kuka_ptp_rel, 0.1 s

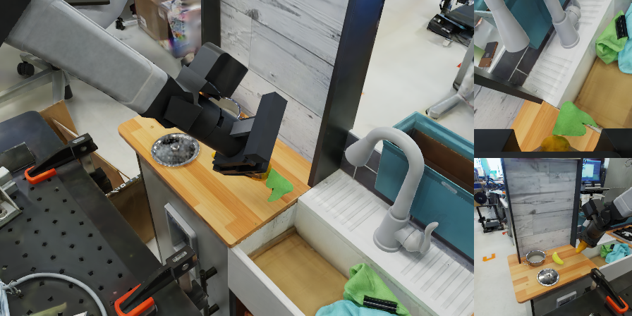R joints 4 143 92 2 24 60, 575 0 96, 62 -38 -69, -76 -50 -41, 27. Camera 238 -378 626, 43 56 -71, 79 -61 0

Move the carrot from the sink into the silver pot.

PTP_REL {A1 1.01, A2 0.76, A3 0.94, A4 0.00, A5 -0.40, A6 0.22}
GRIP(21.9)
